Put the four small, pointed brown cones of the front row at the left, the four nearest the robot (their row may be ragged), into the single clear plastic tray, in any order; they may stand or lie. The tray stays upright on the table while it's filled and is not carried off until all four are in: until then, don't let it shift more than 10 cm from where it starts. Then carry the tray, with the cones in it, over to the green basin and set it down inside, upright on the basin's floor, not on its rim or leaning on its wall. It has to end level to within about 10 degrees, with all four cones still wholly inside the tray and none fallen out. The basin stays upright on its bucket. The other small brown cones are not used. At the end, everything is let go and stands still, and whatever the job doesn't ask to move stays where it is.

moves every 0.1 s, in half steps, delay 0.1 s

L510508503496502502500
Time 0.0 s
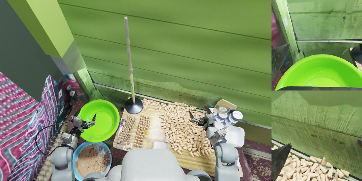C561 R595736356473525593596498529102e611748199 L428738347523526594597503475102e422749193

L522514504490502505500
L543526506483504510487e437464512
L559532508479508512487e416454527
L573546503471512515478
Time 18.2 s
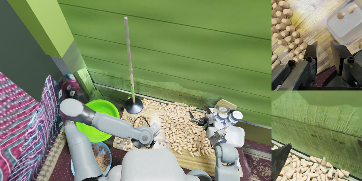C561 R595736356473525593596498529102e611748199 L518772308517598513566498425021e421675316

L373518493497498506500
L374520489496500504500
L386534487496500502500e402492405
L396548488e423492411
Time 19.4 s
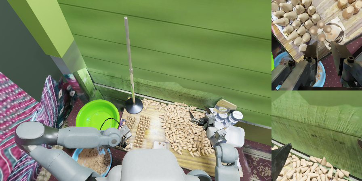C561 R595736356473525593596498529102e611748199 L481783307513599510567499425021e391672290

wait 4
L500514500
L500526500
L498538498e523486528
L500544498e532478535
L492536499
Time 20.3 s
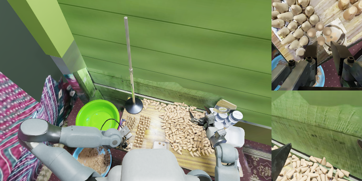C561 R595736356473525593596498529102e611748199 L482790307514598511566499425021e394672293

L494526499
L500514498e524474522
L500508498e530460523
L494502501500500502487
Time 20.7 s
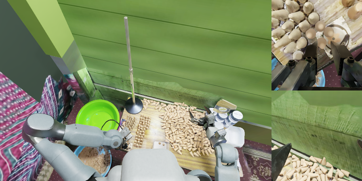C561 R595736356473525593596498529102e611748199 L482794307514599510566499425021e398669297

L496502500500498502487
L500500500500500500492e513482509
Le513482505
hold
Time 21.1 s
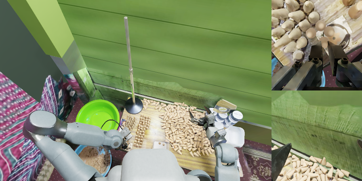C561 R595736356473525593596498529102e611748199 L481794307513599510567499425010e400665298

hold
hold
L500486500
L500472500
L502442498e510434477
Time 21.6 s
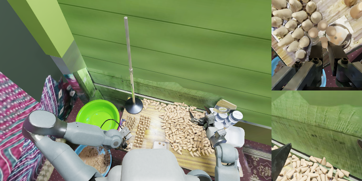C561 R595736356473525593596498529102e611748199 L481791307513599510567499426010e401661297

L504418500e512410463
L536418502
L574426499504500500500
L606452499508502497500
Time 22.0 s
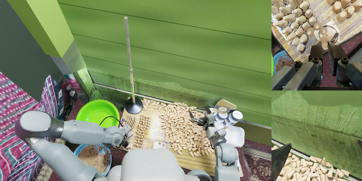C561 R595736356473525593596498529102e611748199 L488776306513599509568498427010e409648297

L621474500508504495500e626460570
L624490496504504496500e632480571
L625492501
L629498499504502496500
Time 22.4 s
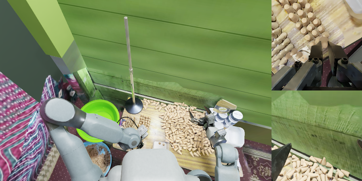C561 R595736356473525593596498529102e611748199 L512773305515598512567499426010e432644310

L631500499504502496500e603550560
L622504496502500498500e588568557
L622506494501500494500
L594504497
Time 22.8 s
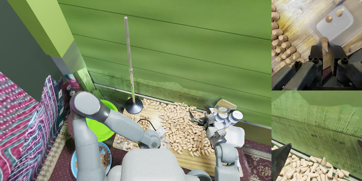C561 R595736356473525593596498529102e611748199 L537774304517597515567499426010e451653320

L562502500e537556524
L530500503e508550519
L516502494
hold
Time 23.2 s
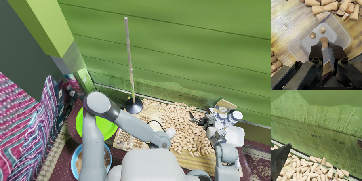C561 R595736356473525593596498529102e611748199 L545774304518597515567499426010e458660323

hold
hold
L500514498
L500528496
L497552494e496578521
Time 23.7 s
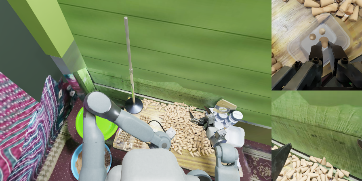C561 R595736356473525593596498529102e611748199 L545776304518597515567499426010e459664324

L498568496e492604525
L499570488
L497562492
L498544496e489574507
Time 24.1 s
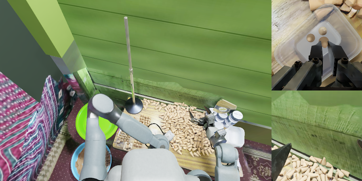C561 R595736356473525593596498529102e611748199 L545789304518597515567499425010e458678327

L496530498e478580504
L501516494
L504506496
L502500500500500500512e488530499
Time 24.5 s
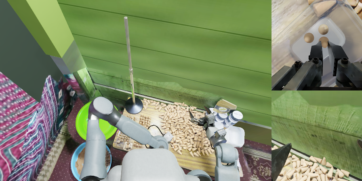C561 R595736356473525593596498529102e611748199 L545793304518597515567499426010e456688328

L500500500500500500512e486534499
L502502496500500498509
hold
hold
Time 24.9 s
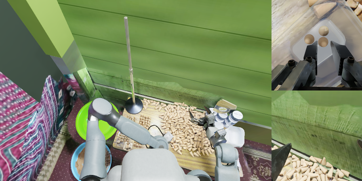C561 R595736356473525593596498529102e611748199 L545793304518597516567499426021e455691328

hold
hold
hold
hold
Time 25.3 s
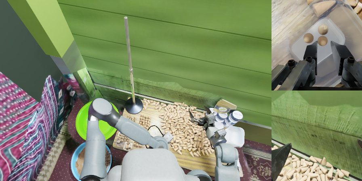C561 R595736356473525593596498529102e611748199 L545793304518597515567499426021e455691328

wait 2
L500482500
L500464500
L502432502
L502410502
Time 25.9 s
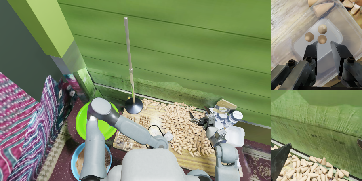C561 R595736356473525593596498529102e611748199 L544786303518597515567499426021e453687327

L479406506500490500500
L448414507498480500500e442454488
L415456511498466500500e418474482
L392492509496454500500
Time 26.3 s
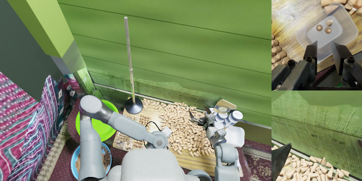C561 R595736356473525593596498529102e611748199 L535770305516597516577498437021e442679325

L376514502494452505500
L376518502494454505500
L375520500492454503500
L375522500492452503500e393494440
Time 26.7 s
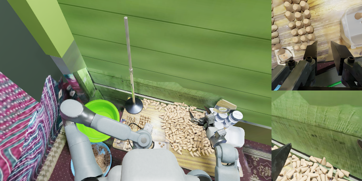C561 R595736356473525593596498529102e611748199 L510773307508598517595498467021e421679317

L385536499494464503500e405498437
L398546500496478502500
L425546495496490502500
L451540493
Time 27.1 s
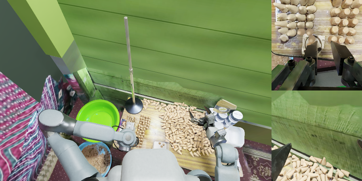C561 R595736356473525593596498529102e611748199 L490781308503599516599499486021e404680306

L477522494
L491508495
hold
hold
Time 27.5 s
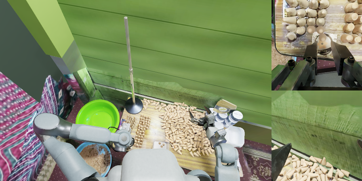C561 R595736356473525593596498529102e611748199 L487783307503599515599499486021e400682302

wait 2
L500514500
L500526500
L500538498
L500542500
L498536500
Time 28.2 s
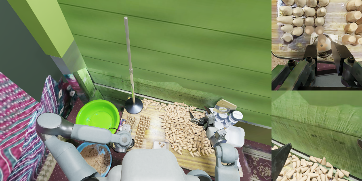C561 R595736356473525593596498529102e611748199 L488790307504599515599499485021e401684303

L498526500
L498514502
L498508500e507492507
L500504502500498500486e507490507
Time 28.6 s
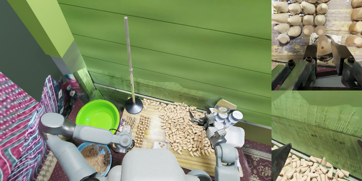C561 R595736356473525593596498529102e611748199 L488793306504599514599498485021e402686304

L498500504502498502486
L498500504502498500492
hold
hold
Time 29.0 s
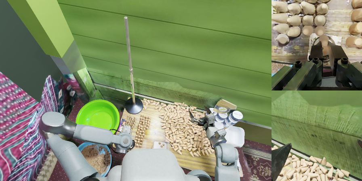C561 R595736356473525593596498529102e611748199 L487794307503599515599499486010e403685305

hold
hold
L500486500
L500470500
L502438502
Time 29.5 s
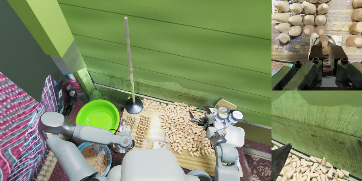C561 R595736356473525593596498529102e611748199 L487791306503599515599499486010e403683304

L504416504
L543416506504518498500
L579426502506534497500
L608452499508544497500
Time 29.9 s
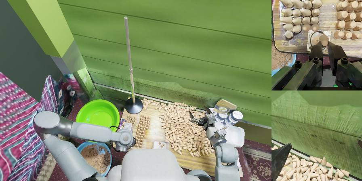C561 R595736356473525593596498529102e611748199 L494776305505599514597499475010e408676307

L623476500508548497500
L628492497506548495500
L628496497506546495500
L622502496506540497500
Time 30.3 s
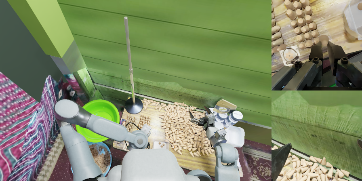C561 R595736356473525593596498529102e611748199 L519773305513598516582499443010e428674319

L618506496506538495500
L590506499504528498500
L562504500502518498500
L532500503500508498500e519520506
